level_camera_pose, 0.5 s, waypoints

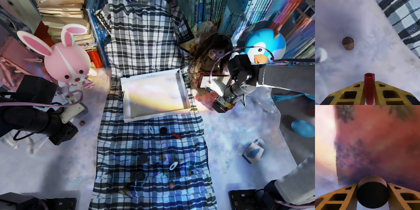R 273 567 306, -13 99 10, 64 1 77, 31. L -285 502 167, 9 98 17, 79 3 -61, 9. Camera 574, 2 88 47, 100 -2 0
R568642326487599510564501577031 L429626292509598517579503439009

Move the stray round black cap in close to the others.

R568642327487599510563500577025 L478623272509599512577501436003
